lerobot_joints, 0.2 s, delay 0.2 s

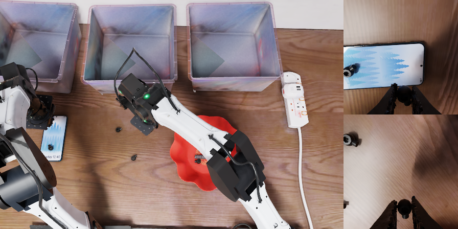R joints 47 136 116 -60 -1 -6, 348 118 64, 11 14 -98, 80 -60 1, 14. L joints 26 115 83 -53 0 -60, 347 431 69, 7 5 -100, 100 -6 7, 14. Camera 57 45 914, 35 0 -94, 2 -100 1
{"right_j1.pos": 47.3, "right_j2.pos": 136.5, "right_j3.pos": 116.5, "right_j4.pos": -59.6, "right_j5.pos": -1.4, "right_j6.pos": -6.4, "right_grip.pos": 16, "left_j1.pos": 25.9, "left_j2.pos": 114.8, "left_j3.pos": 82.9, "left_j4.pos": -53.2, "left_j5.pos": 0.4, "left_j6.pos": -60.0, "left_grip.pos": 16}

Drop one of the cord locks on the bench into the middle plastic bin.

{"right_j1.pos": 46.2, "right_j2.pos": 132.1, "right_j3.pos": 121.7, "right_j4.pos": -62.0, "right_j5.pos": 1.0, "right_j6.pos": -7.6, "right_grip.pos": 0, "left_j1.pos": 19.1, "left_j2.pos": 111.9, "left_j3.pos": 94.2, "left_j4.pos": -64.3, "left_j5.pos": 2.1, "left_j6.pos": -61.6, "left_grip.pos": 0}
